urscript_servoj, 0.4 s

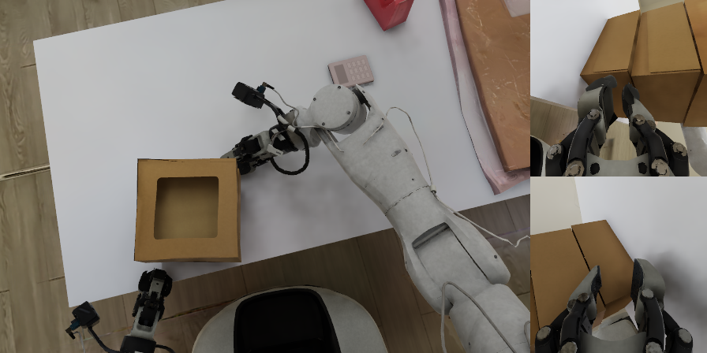R joints -38 -85 53 -41 -3 -6 74, 466 59 51, -10 87 -49, 10 -48 -87, 36. L joints 135 -85 -95 -115 12 -20 -17, 267 220 61, 91 -31 -26, 15 -33 93, 7. Camera 245 22 881, 21 -3 -98, -16 -99 0
servoj([-0.6614, -1.4863, 0.9323, -0.7083, -0.0566, -0.0972, 1.2840]) # right
rq_move(178) # right
servoj([2.3603, -1.4900, -1.6641, -2.0071, 0.2077, -0.3520, -0.2918]) # left
rq_move(241) # left

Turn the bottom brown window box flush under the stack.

servoj([-0.5869, -1.5482, 0.8905, -0.5711, -0.0719, -0.1680, 1.2968]) # right
rq_move(176) # right
servoj([2.3678, -1.5610, -1.6352, -1.9932, 0.2645, -0.3634, -0.2571]) # left
rq_move(244) # left
